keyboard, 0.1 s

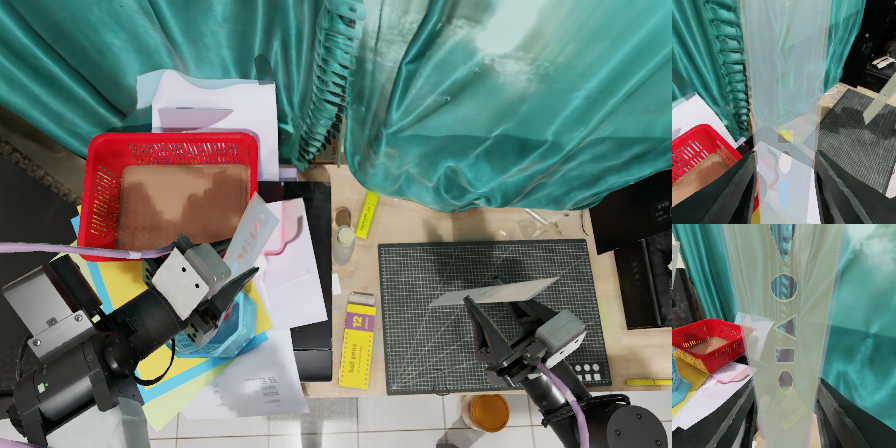R 206 555 64, -54 2 84, 84 -1 54, 38. L -89 545 103, 69 37 62, 67 2 -75, 39. Camera 768, 5 96 26, 100 -5 0

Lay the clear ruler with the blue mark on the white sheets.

R> x11 L> a3 r24 i1 q2 l1 x10
